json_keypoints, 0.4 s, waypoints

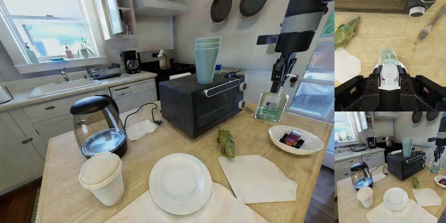R 466 -130 203, 0 0 -100, -4 -100 0, 26. Camera 379 412 351, 70 -54 -47, -63 -77 -7
{"arm": {"points": [466.4, -130.5, 323.4, 467.4, -107.6, 203.4, 465.4, -153.3, 203.3]}}

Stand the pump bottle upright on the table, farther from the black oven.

{"arm": {"points": [374.4, -304.5, 316.7, 375.6, -294.7, 196.7, 374.7, -314.8, 196.7]}}
